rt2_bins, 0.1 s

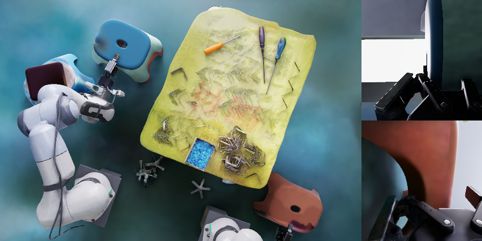R 97 -653 -238, 99 -7 -13, 13 1 99, 88. L 599 442 -158, 100 -8 -2, -2 -1 -100, 46. Camera 410 51 1592, 0 0 -100, 33 -94 0

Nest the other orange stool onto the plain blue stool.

0 128 128 128 128 128 127 1 128 128 128 128 129 128 238
